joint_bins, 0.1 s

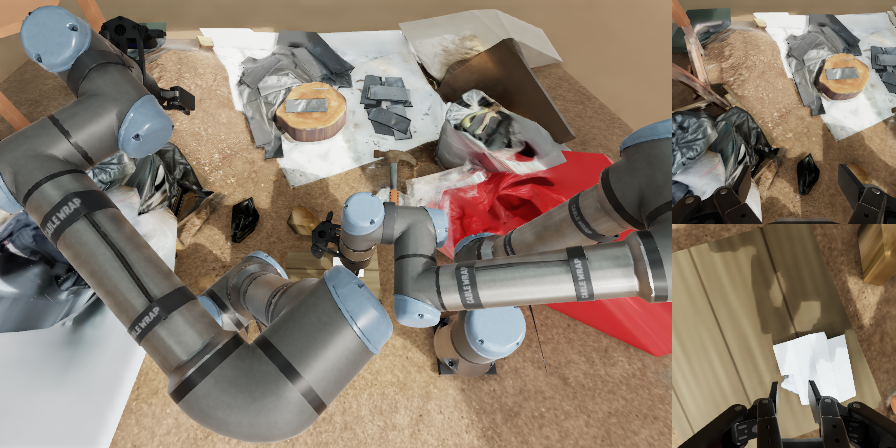R joints -5 -71 -141 -58 90 14, 158 -26 93, 0 0 -100, 95 -32 1, 34. L joints -45 -54 -110 -85 69 42, 380 360 416, 48 -3 -88, -2 -100 2, 88. Camera -194 39 1002, 48 -2 -88, -1 -100 2

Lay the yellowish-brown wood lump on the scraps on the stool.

118 115 139 130 128 132 214 128 128 128 128 128 128 255
